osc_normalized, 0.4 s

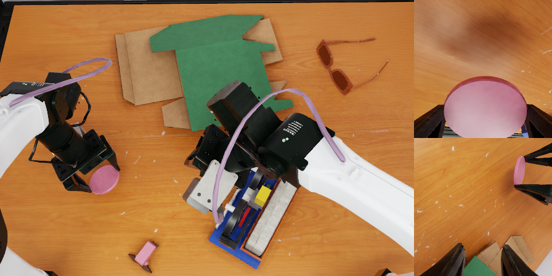R 231 24 171, 9 61 -79, 36 72 59, 33. L 247 226 63, -23 -32 -92, 61 -78 12, 67. Camera -7 -6 850, 40 2 -92, 0 -100 -2

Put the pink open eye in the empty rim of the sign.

[0.027, 0.351, -0.116, 0.210, -0.071, 0.109, 0.15, 0.000, 0.053, 0.007, 0.015, 0.104, 0.286, -0.34]
